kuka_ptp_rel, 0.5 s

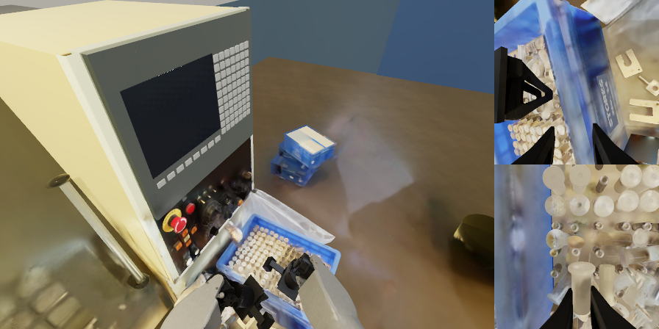R joints -6 0 15 74 56 -38 61, 527 -45 156, 15 27 -95, 85 -52 -1, 14. L joints 4 26 -35 -93 -58 -23 52, 459 32 225, 18 -54 -82, -57 62 -53, 31. Torso joints -45. Base. Camera 155 61 1049, 76 1 -65, -1 -100 -3

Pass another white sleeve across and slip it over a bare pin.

R: PTP_REL {A1 0.00, A2 -3.36, A3 -3.92, A4 0.08, A5 -11.52, A6 19.20, A7 6.49}
R: GRIP(8.4)
L: GRIP(32.2)
